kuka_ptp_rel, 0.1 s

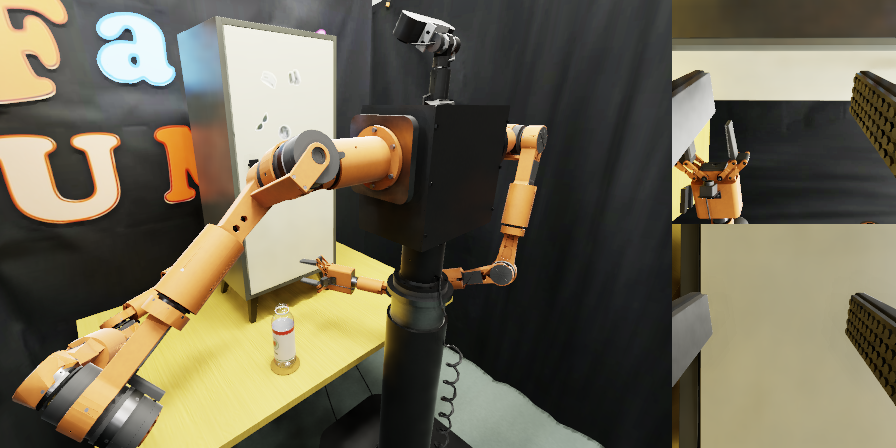R joints 86 -106 -108 -68 -21 -20 -86, 428 74 197, 90 43 -1, 1 0 100, 65. L joints -67 -37 105 -99 20 -49 -142, 435 338 330, 48 -88 0, -1 0 100, 66. Camera -426 632 739, 72 -60 -34, -64 -77 0

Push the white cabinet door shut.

END
